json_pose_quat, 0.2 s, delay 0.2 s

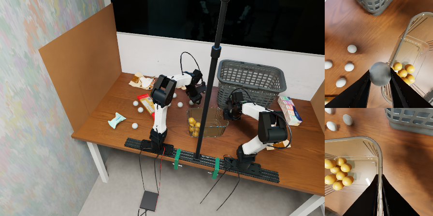R 282 -136 122, 47 25 -85, 27 -95 -13, 7. L 338 62 165, 28 -31 -91, -78 -63 -2, 34. Camera -691 41 1022, 71 18 -68, 25 -97 0
{"right": {"position": [0.282, -0.136, 0.122], "rotation": [0.101, -0.954, -0.115, -0.259], "gripper": 0.007}, "left": {"position": [0.338, 0.062, 0.165], "rotation": [0.083, 0.880, -0.422, 0.198], "gripper": 0.034}}

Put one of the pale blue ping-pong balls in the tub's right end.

{"right": {"position": [0.281, -0.137, 0.119], "rotation": [0.098, -0.956, -0.116, -0.251], "gripper": 0.000}, "left": {"position": [0.290, 0.018, 0.171], "rotation": [0.157, 0.884, -0.351, 0.266], "gripper": 0.027}}
